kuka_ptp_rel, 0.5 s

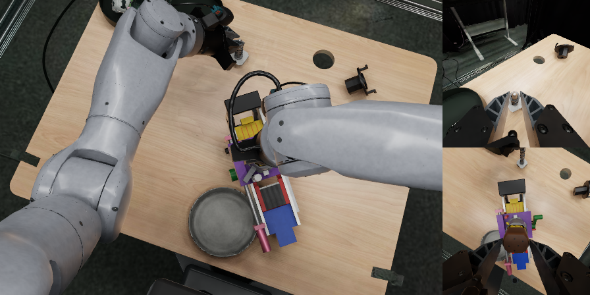R joints 2 -69 -31 -110 146 19 -53, 323 19 191, 15 10 -98, 50 -87 -1, 45. L joints -115 83 88 -53 28 19 -49, 565 152 80, 54 -46 -71, -65 -76 0, 18. Camera 93 23 937, 27 9 -96, 33 -95 0

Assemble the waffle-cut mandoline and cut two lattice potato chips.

R: PTP_REL {A1 0.02, A2 -0.01, A3 -0.05, A4 0.03, A5 -0.04, A6 0.08, A7 0.07}
R: GRIP(0.0)
L: PTP_REL {A1 0.11, A2 0.06, A3 -0.02, A4 -0.06, A5 -0.04, A6 -0.09, A7 0.23}
L: GRIP(0.0)
